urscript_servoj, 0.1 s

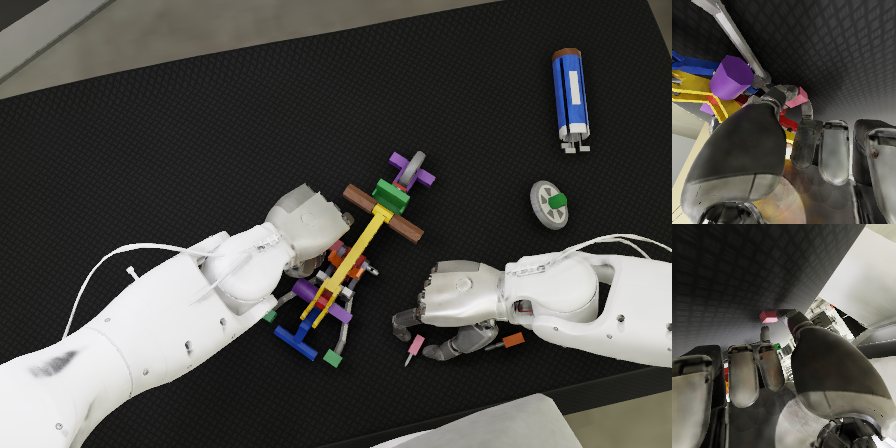R joints 63 -57 -14 102 -110 -11 15, 280 -67 19, -29 42 -86, -75 -66 -7, 22, tips -42 -82 195, -40 -112 196, -20 -77 100, 0 -78 94, 18 -84 82. L joints 88 -28 -36 83 -106 -13 -3, 454 22 24, 10 -13 -99, 72 -68 16, 15, tips -41 84 191, -41 109 192, -22 77 101, -3 78 96, 16 84 85. Camera 239 62 940, 25 -6 -97, -24 -97 0
servoj([1.1061, -1.0000, -0.2497, 1.7850, -1.9123, -0.1854, 0.2577]) # right
rq_move(195) # right
set_thumb([-0.042, -0.082, 0.195]) # right
set_index([-0.040, -0.112, 0.196]) # right
set_middle([-0.020, -0.077, 0.100]) # right
set_ring([0.000, -0.078, 0.094]) # right
set_little([0.018, -0.084, 0.082]) # right
servoj([1.5444, -0.4966, -0.6207, 1.4532, -1.8496, -0.2356, -0.0493]) # left
rq_move(214) # left
set_thumb([-0.041, 0.084, 0.191]) # left
set_index([-0.041, 0.109, 0.192]) # left
set_middle([-0.022, 0.077, 0.101]) # left
set_ring([-0.003, 0.078, 0.096]) # left
set_little([0.016, 0.084, 0.085]) # left

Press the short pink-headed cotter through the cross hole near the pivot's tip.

servoj([1.0920, -0.9801, -0.2554, 1.7677, -1.9213, -0.1993, 0.2487]) # right
rq_move(191) # right
rq_move(255) # left
